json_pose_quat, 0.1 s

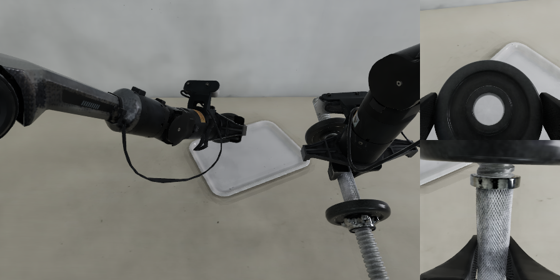R 308 -241 108, 22 -8 -97, -2 -100 7, 24. L 475 -33 82, 67 -47 -57, -45 -87 18, 94. Camera 13 -10 446, 75 2 -66, 1 -100 -2
{"right": {"position": [0.308, -0.241, 0.108], "rotation": [0.038, 0.993, -0.005, 0.113], "gripper": 0.024}, "left": {"position": [0.475, -0.033, 0.082], "rotation": [0.188, 0.871, -0.170, 0.421], "gripper": 0.094}}

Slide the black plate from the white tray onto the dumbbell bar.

{"right": {"position": [0.319, -0.244, 0.114], "rotation": [0.042, 0.985, 0.076, 0.150], "gripper": 0.000}, "left": {"position": [0.481, -0.041, 0.151], "rotation": [0.268, 0.820, -0.131, 0.488], "gripper": 0.053}}
